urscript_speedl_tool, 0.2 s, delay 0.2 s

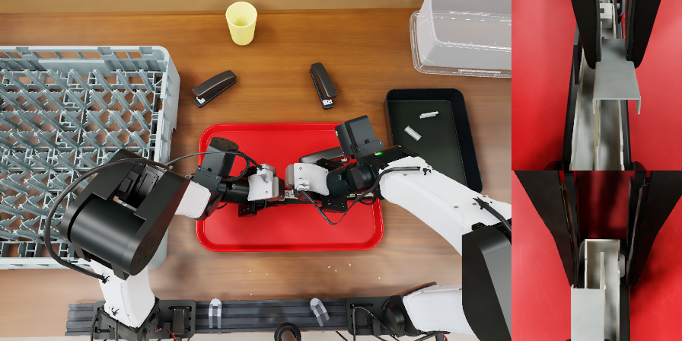R 103 732 180, -56 83 -3, 1 4 100, 11. L 55 769 186, 88 47 -1, -1 -1 -100, 29. Camera 785, 0 95 31, 100 0 0

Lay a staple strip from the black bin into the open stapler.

speedl(in_tool([0.004, -0.003, -0.006, 0.00, 0.00, 0.00]), a=5) # right
rq_move(243) # right
speedl(in_tool([0.000, 0.000, 0.000, 0.00, 0.00, 0.00]), a=5) # left
rq_move(255) # left
